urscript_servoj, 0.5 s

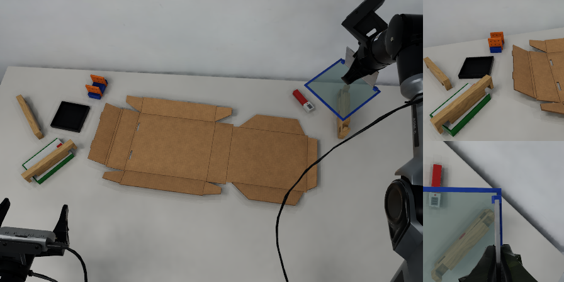R joints -1 115 -115 -1 63 -46, 522 -313 232, 49 -4 -87, 61 -70 38, 2. L joints 7 1 -1 -13 21 21, 181 305 178, 96 4 -29, 0 -99 -16, 99. Camera 14 -31 821, 45 3 -89, 6 -100 0
servoj([-0.0141, 2.0157, -2.0117, -0.0253, 1.1022, -0.7977]) # right
rq_move(249) # right
servoj([0.1251, 0.0183, -0.0261, -0.2327, 0.3675, 0.3738]) # left
rq_move(0) # left

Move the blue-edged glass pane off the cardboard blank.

servoj([-0.1066, 2.0882, -2.0593, -0.1315, 1.0582, -0.5786]) # right
rq_move(255) # right
